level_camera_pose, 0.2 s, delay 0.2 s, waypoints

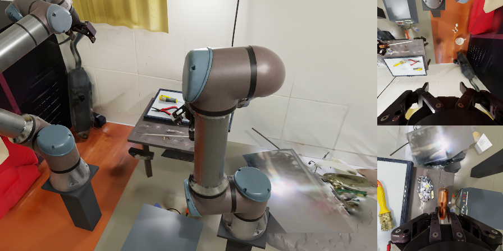R 20 878 942, -1 100 -1, -14 -1 -99, 24. L -426 516 1131, 14 89 44, -96 1 29, 87. Camera 938, 0 65 76, 100 0 0
R505720486499600499486499401024 L393629533514589544404501529087

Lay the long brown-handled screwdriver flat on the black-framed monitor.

R507705489499600500486500401000 L393629533514589544404501529088
